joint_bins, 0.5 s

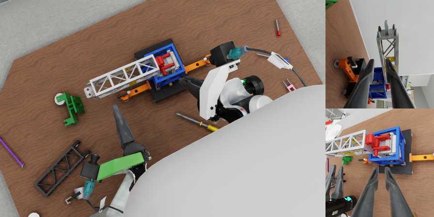R joints -6 -8 17 -25 29 -27 51, 284 -72 141, 73 33 -61, 1 -89 -46, 10. L joints -20 19 -59 9 -106 -11 -49, 292 73 111, 99 -9 -5, 3 -16 99, 17. Camera 151 45 817, 15 -8 -99, -45 -89 0

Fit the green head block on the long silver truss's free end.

141 110 117 112 136 142 126 63 124 142 123 122 133 147 135 108
